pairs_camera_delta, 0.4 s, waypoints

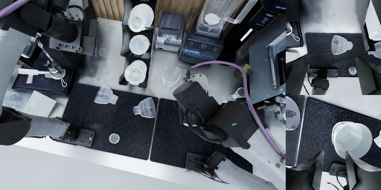R 169 62 551, 5 -18 98, 99 -12 -7, 41. L -204 -152 516, 10 -13 99, 98 19 -7, 87. Camera 740, 0 -32 -95

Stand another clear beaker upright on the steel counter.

R: position x=-4 y=-4 z=+32 rotation rx=+0.7 ry=-1.0 rz=+0.3 grip=+1 | L: position x=+0 y=+0 z=+0
